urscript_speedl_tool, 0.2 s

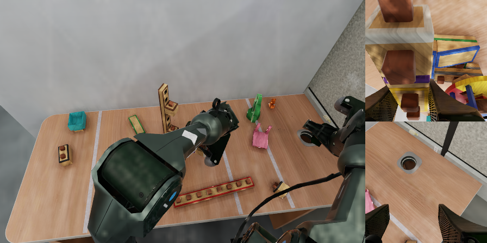R 376 460 264, 36 85 39, 74 1 -68, 56. L 2 558 340, -40 88 27, -44 8 -90, 31. Camera 657, 0 80 60, 100 0 0

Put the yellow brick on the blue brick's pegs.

speedl(in_tool([0.000, 0.000, 0.000, 0.00, 0.00, 0.00]), a=5) # right
rq_move(111) # right
speedl(in_tool([-0.005, 0.006, 0.044, -0.11, -0.03, 0.05]), a=5) # left
rq_move(255) # left
